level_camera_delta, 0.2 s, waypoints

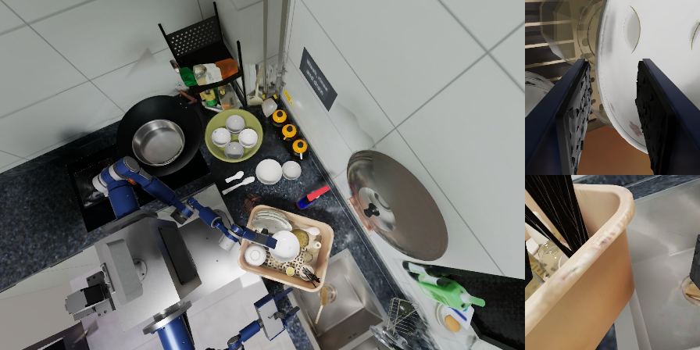R 139 1182 -275, 83 36 43, 34 28 -90, 86. L 38 1213 -32, 45 87 -21, 83 -50 -25, 23. Camera 1353, 0 97 26, 100 0 0

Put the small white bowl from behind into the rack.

R500500500 L500500500500500500501
